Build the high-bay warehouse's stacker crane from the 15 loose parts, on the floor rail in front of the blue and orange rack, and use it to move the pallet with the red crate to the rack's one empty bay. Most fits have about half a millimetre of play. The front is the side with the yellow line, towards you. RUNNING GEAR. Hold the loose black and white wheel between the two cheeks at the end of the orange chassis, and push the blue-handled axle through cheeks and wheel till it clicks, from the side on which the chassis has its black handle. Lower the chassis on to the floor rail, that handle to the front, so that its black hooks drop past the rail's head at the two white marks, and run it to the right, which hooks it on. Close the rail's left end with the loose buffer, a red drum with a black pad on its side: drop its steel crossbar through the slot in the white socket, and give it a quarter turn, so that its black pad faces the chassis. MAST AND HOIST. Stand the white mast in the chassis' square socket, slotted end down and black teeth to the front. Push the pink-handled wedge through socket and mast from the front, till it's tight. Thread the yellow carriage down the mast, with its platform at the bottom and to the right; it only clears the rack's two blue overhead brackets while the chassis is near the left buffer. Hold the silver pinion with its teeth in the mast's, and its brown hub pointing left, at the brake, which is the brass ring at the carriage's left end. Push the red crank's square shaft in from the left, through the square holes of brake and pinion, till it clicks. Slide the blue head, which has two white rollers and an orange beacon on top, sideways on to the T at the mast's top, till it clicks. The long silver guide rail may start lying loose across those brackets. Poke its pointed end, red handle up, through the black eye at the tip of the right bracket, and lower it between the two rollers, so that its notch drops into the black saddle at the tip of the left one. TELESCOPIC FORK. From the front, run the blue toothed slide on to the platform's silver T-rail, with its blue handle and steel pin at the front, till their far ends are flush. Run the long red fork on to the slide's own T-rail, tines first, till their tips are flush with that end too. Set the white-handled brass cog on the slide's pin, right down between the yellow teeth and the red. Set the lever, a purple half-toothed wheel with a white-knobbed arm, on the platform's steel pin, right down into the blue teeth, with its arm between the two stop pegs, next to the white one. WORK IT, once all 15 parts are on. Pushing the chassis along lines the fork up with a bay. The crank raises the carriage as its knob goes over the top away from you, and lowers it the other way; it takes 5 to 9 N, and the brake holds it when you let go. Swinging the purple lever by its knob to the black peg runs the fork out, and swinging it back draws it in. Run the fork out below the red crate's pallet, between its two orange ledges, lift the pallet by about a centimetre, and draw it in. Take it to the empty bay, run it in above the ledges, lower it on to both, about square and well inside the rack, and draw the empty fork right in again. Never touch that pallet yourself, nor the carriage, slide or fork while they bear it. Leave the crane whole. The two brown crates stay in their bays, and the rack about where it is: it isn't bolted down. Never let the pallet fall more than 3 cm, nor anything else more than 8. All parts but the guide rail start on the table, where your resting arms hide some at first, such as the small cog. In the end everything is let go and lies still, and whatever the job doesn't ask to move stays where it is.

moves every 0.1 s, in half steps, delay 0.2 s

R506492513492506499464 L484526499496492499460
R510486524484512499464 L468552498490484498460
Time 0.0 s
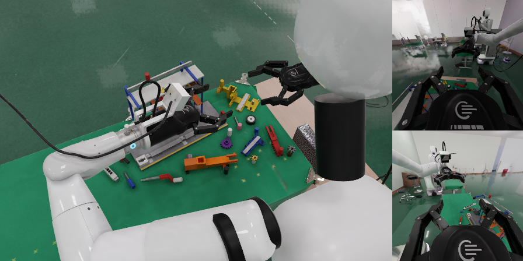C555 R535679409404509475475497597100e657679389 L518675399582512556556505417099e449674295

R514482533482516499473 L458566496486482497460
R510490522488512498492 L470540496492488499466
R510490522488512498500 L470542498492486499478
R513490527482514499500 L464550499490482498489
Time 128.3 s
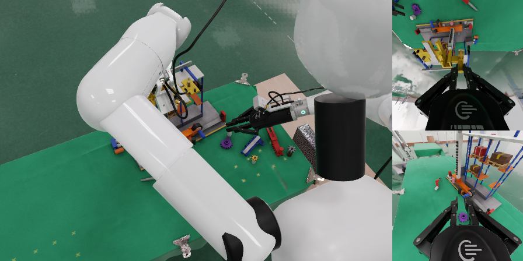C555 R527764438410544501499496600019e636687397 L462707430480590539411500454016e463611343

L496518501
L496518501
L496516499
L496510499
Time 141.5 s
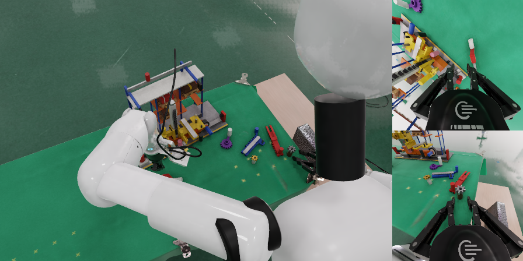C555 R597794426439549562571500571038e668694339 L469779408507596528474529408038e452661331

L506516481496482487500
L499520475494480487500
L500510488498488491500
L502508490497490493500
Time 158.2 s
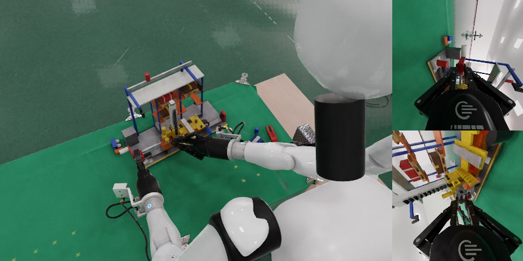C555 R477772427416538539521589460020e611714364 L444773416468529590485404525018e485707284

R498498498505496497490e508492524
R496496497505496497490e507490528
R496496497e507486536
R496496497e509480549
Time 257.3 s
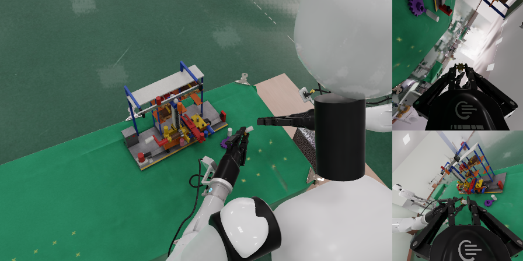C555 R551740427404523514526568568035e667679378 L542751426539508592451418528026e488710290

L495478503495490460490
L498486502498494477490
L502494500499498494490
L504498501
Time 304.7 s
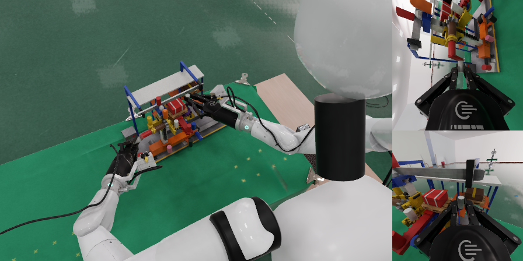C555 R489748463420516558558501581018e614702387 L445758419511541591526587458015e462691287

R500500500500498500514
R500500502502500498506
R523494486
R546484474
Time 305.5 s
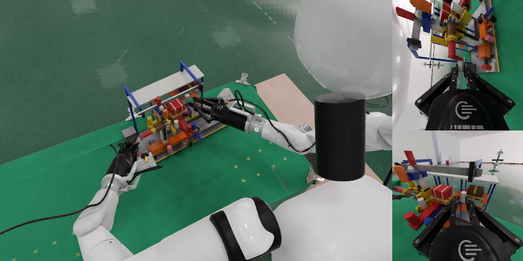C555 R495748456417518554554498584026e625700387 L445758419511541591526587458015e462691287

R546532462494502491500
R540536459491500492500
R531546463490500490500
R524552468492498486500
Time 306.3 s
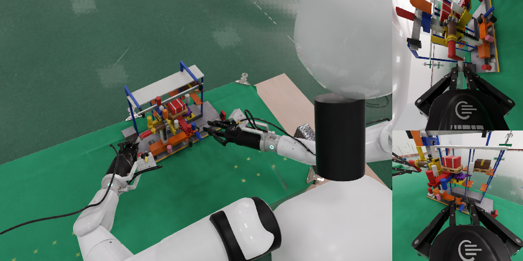C555 R507765438420535549552498585028e636701382 L445758419511541591526587458015e462691287

R472542489490506490500
R470540496492506490500
R473534503494504491500
R481522503495504493500
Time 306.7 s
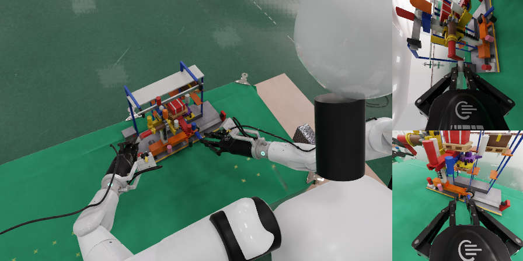C555 R503776434426547548554499584028e628702384 L445758419511541591526587458015e462691287

R484514507497504495500
R484514509497504495500
R486512512
R488508512498504498500
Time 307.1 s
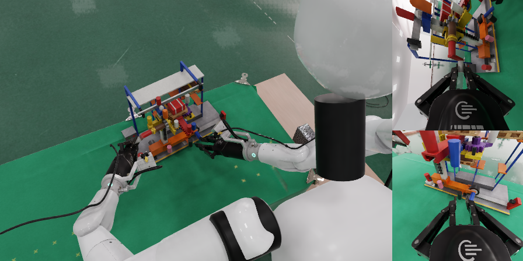C555 R499782433429552547555500583028e620702386 L445758419511541591526587458015e462691287

R490508508
R488506508500504498500
R492508509498504498500
R490508508
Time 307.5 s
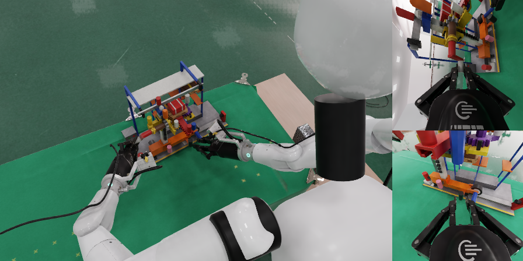C555 R497784434431554548557500582028e616702386 L445758419511541591526587458015e462691287

R496502509
R499498508
R501496506e495494507
R501496506
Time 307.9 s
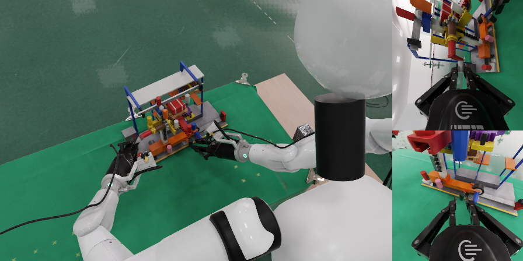C555 R495786434432555548557500582028e613702386 L445758419511541591526587458015e462691287

R502494511
R500494510
R501496506
hold
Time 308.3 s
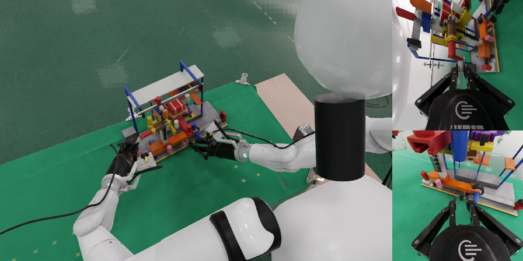C555 R495786434432555548558500582028e613702387 L445758419511541591526587458015e462691287

hold
hold
hold
R490510508 L499498496500500500514
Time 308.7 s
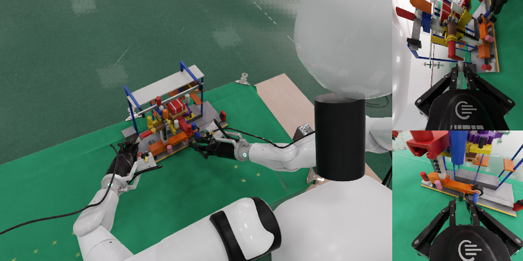C555 R495785435432555548558500582028e612702387 L445758419511541591526587458015e462691287

R479520516 L498494491500500500510
R475518516 L497494493500500500508
R474512509 L494494499
R485504503500498500493 L495496503
R494500501500500498493 L495496503
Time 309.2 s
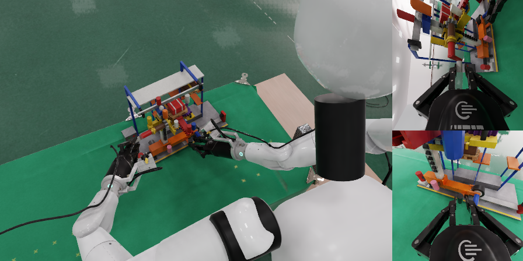C555 R493789438432555548558500581028e609702386 L445758418511541590526587457024e462691286

R496498499500500498494 L495496503
R496498499 L498496502
R507500505 L503496507
R518502514 L510496510
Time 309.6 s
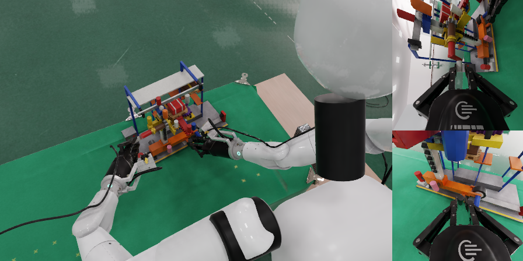C555 R491789438432556548558500581021e607702386 L445758418511541590526587457024e462691286

R527502519 L520500512
R530502522 L526504513
R536502527 L528504515502500500500
R537502529 L529502518504500503500
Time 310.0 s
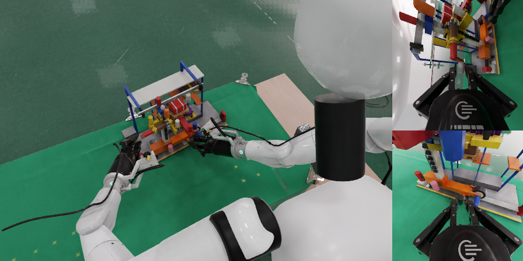C555 R493789439432555547557500582021e609701387 L447757420511541591526587458024e462691286

R541502532 L531504518505500505500
R543500532 L533500520509500506500
R543500532 L533502520509500506500
R543500532 L535500521511500504500
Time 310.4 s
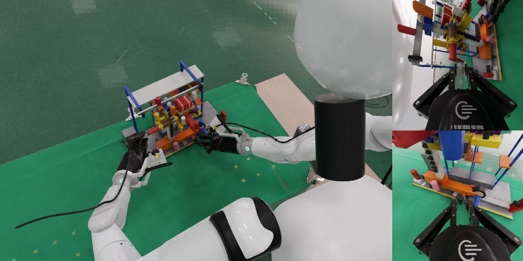C555 R499789443431555547557500582021e614700389 L453757424510538592524589461024e466694285

R539500532 L531498520511500504500
R537502529 L530504516508500501500
R528502524 L520500512
R527502521 L515500509502498500500
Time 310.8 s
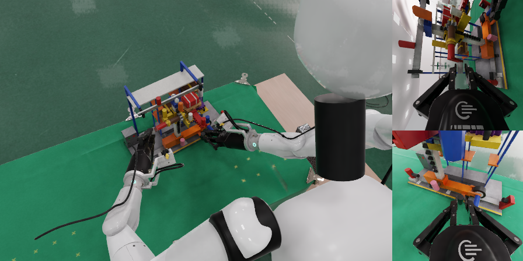C555 R505789446431555547557501582021e619699390 L459757428509532594520592467024e472700287

R525502521 L513500508502498502500
R525502521 L517502507
R521502518 L511502506502500502500
R521502518 L511502506e515510507
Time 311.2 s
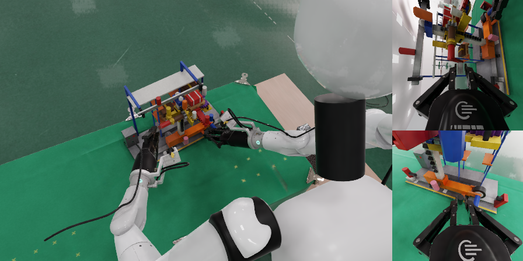C555 R508789448431555547557500582021e622699390 L462757430508530595520593469024e475702287

R523502521 L513502507
R521502520 L513500507
R517502517 L506502503
R514502515
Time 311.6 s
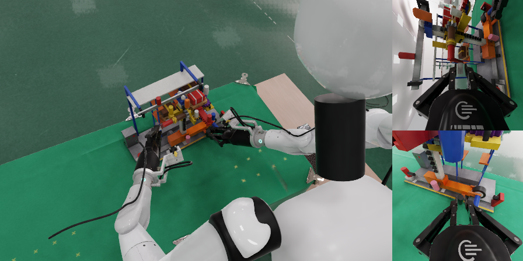C555 R510789450431555547557501582021e624699390 L464757431508530595519593469024e477704287

R514502515
R512502514
R512502512
R512502512
R512502512
R512502514
R515502515 L498500502
R517502517 L498502502
R519502518
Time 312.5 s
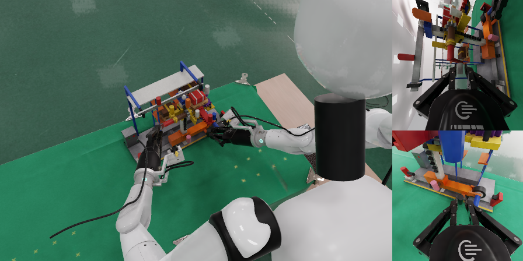C555 R511789450431555547557500582021e624698390 L465757431508530595519593469024e478704288

R519502518
R515502515
R512502512
R501500504500502500508 L500498502502500500476
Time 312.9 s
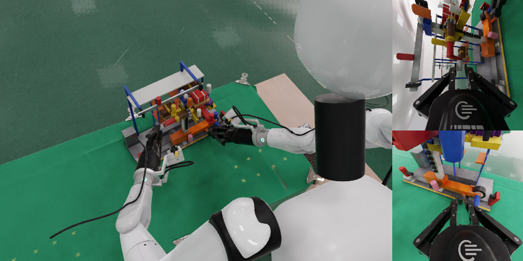C555 R512789451431555547557500582021e625698390 L465758431508530595519593469024e478704288

R492500499500502500508 L498500502502500500476
R507486485502502500505 L500502500500500498485
R522472471 L500502500500500500486
R538468481502500502500 L495498505502500502486
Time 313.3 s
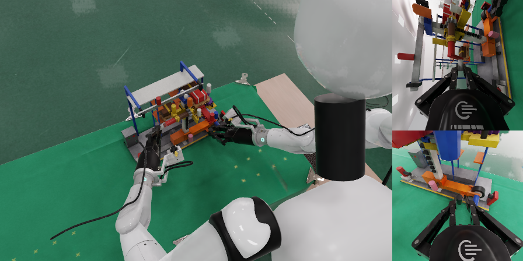C555 R513788451432555548558500581028e626698390 L465757432508529595519594470015e478704289

R545468500503500505500 L488494512
R540466516505500507500 L485490515504500501490
R533468520507498507500 L486486518506500503490
R523472519507498507500 L489482516506498501490
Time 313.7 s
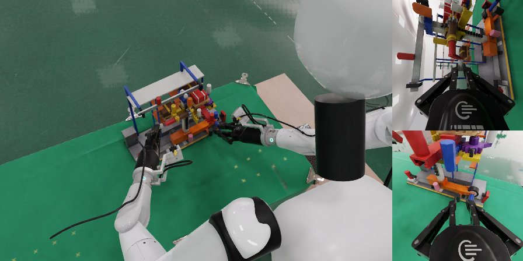C555 R519781450431552550558500581028e634696389 L464757433508528596517594471015e478704290

R517478517505500505500 L489476516506498501490
R510484512503500505500 L491472515
R504484511503500505500 L493468513
R502488509504498503500 L499468506504500503490
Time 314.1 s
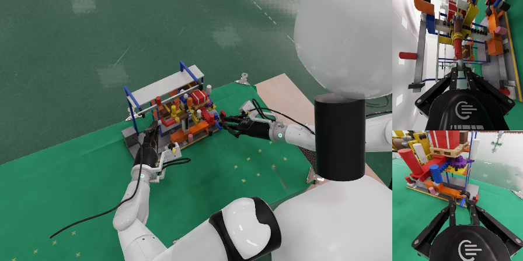C555 R524775455428546552559500581028e641697385 L462755435508526596516595473015e478705292

R500490508504498503500 L504472501506500503490
R500488512504500503500 L507478493507500503490
R498488510504500503500e497498506 L510480490509500504490
R492486509503500505500e497496507 L513484484509500504490
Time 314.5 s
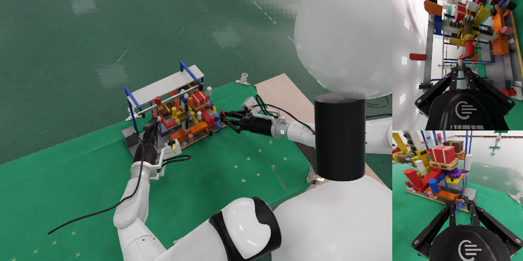C555 R525772458427543553559499581028e642698383 L462750436507524597514596475015e478705290

R495484513 L516488479509500504490
R495484513504500503500 L517494473508500501490
R493484513503500505500 L520500471
R495486515 L520508467
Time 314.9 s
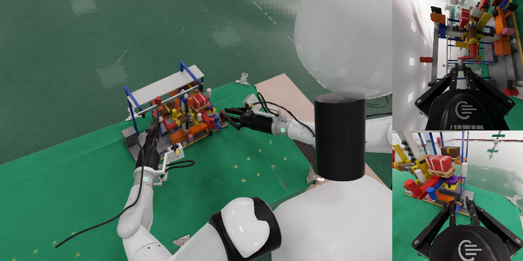C555 R525769461427540555560500580028e642697384 L464747432506519598511598481015e483707287

R495484513506500503500 L521514465
R493484513 L523524466
R492488511504498503500 L522532468496500499490
R486488512 L518540471493500497490
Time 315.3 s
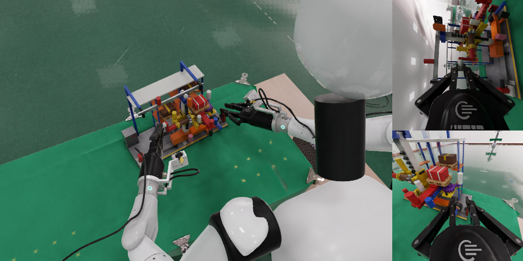C555 R525766464426537556561500579028e641697385 L468748426506517598511598482015e487708282

R485492514504500501500 L515546472491500494490
R482494509 L512554478489500494490
R482498507502500502500 L510560481487500493490
R484500507 L503556493487500493490
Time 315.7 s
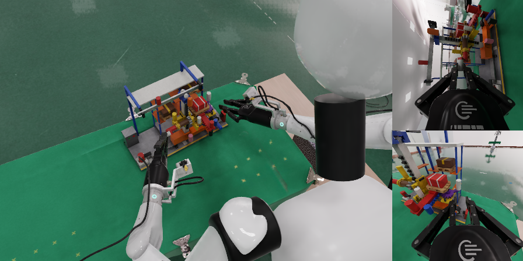C555 R523764467426535557561499579028e639696386 L472755421507521598514597478015e489708279

R483500505 L498550498489500494490
R481500503 L493546505489500494490
R481504503 L492544509487500492490
R481506503 L489538514487502493490
